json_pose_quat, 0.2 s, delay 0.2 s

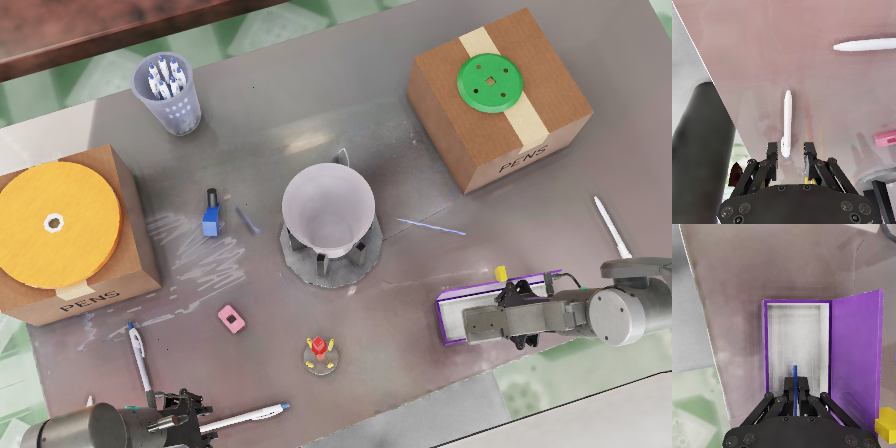R 204 -214 26, 25 32 -91, 97 -14 22, 4. L 188 204 58, -2 -34 -94, 100 -7 0, 25. Camera 117 51 1045, 27 -9 -96, -32 -95 0
{"right": {"position": [0.204, -0.214, 0.026], "rotation": [0.034, -0.728, -0.653, -0.205], "gripper": 0.004}, "left": {"position": [0.188, 0.204, 0.058], "rotation": [0.119, 0.719, 0.672, -0.128], "gripper": 0.025}}

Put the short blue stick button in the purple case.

{"right": {"position": [0.202, -0.214, 0.026], "rotation": [0.034, -0.727, -0.654, -0.204], "gripper": 0.018}, "left": {"rotation": [0.118, 0.720, 0.672, -0.127], "gripper": 0.026}}
